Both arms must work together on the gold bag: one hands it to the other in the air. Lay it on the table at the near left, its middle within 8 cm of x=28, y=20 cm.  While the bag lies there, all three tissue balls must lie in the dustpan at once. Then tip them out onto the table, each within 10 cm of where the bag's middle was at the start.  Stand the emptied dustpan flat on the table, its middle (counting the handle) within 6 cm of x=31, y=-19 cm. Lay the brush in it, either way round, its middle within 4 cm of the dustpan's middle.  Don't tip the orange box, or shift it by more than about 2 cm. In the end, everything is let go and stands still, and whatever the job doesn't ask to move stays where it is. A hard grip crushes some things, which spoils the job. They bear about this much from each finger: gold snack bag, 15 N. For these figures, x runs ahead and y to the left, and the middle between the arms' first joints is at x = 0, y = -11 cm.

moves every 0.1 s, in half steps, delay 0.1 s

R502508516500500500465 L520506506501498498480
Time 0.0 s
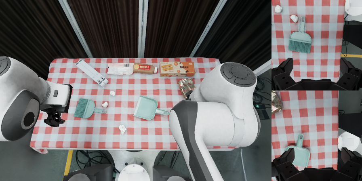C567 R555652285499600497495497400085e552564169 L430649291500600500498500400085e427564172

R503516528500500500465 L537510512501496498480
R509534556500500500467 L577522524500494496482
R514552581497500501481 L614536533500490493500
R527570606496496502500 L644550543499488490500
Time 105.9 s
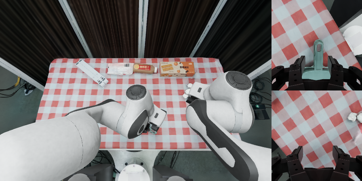C567 R575679297500600500553500585055e566558193 L521693282521596484448497415042e442561229

L479442496509502501500
L483470494506502499500
L487488494
L490496493
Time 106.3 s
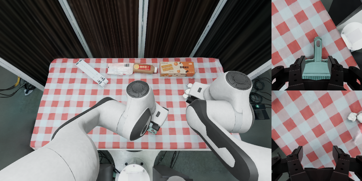C567 R575679297500600500553500585055e566558193 L519683283518598487447499415042e444558215

L490498493
L490498493
L489496495
L489494498
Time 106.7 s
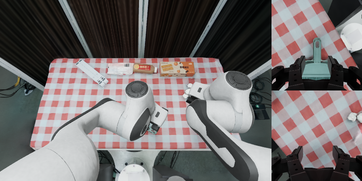C567 R575679297500600500553500585055e566558193 L519684282519597486447498415042e444558214

L490494501
L494494501
L497496501
hold
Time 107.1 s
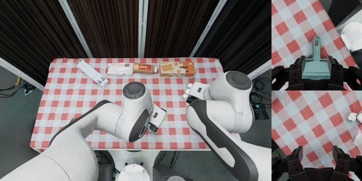C567 R575679297500600500553500585055e566558193 L518683282520597488447500415042e444558212

L504502498
L505502496
L505502496
L505502496
L504502498
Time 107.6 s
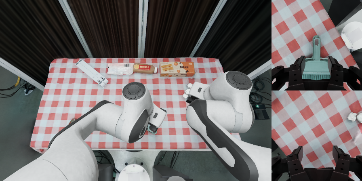C567 R575678297500600500553500585055e566558193 L517683282519597488447500415042e444558211

L503502499
hold
hold
hold
L504502500
L504502500
L504502500
L504502500
L504502500
L504502500
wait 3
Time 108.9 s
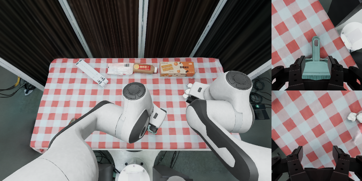C567 R575678297500600500553500585055e566558193 L518683282519597488447500415042e444558211

L502498504
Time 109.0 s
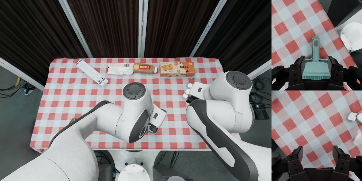C567 R575678297500600500553500585055e566558193 L518683282519597487447500415042e444558211

done
